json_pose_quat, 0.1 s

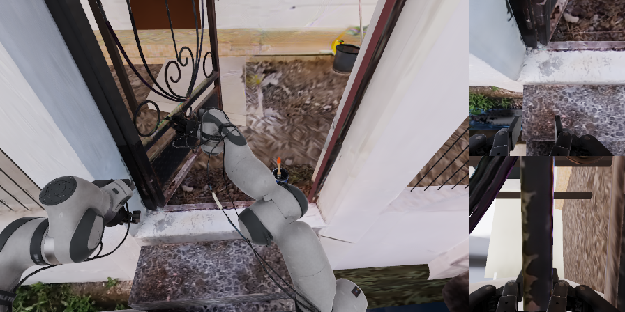R 777 225 501, 44 90 0, 0 0 -100, 36. L 304 309 424, 31 0 -95, 0 -100 0, 47. Camera -83 -32 1122, 70 -5 -71, -6 -100 0
{"right": {"position": [0.777, 0.225, 0.501], "rotation": [0.688, -0.690, 0.161, -0.158], "gripper": 0.036}, "left": {"position": [0.304, 0.309, 0.424], "rotation": [0.001, 0.988, -0.001, 0.155], "gripper": 0.047}}

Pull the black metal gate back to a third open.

{"right": {"position": [0.769, 0.212, 0.501], "rotation": [0.685, -0.688, 0.170, -0.167], "gripper": 0.000}, "left": {"rotation": [0.001, 0.988, 0.000, 0.156]}}
